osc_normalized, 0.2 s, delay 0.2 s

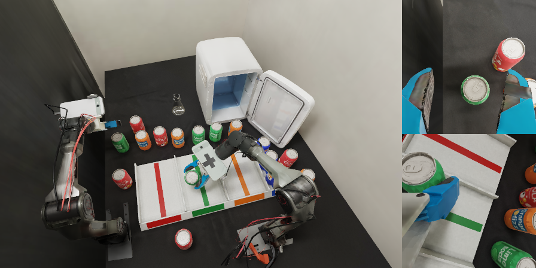R 209 11 107, -15 62 -77, 82 52 26, 74. L 430 403 215, 60 14 -79, 19 -98 -3, 74. Camera -131 -11 971, 56 -2 -83, -1 -100 2

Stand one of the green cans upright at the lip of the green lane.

[-0.028, 0.012, 0.026, 0.014, 0.080, -0.104, 0.24, 0.000, 0.000, 0.000, 0.000, 0.000, 0.000, -0.63]
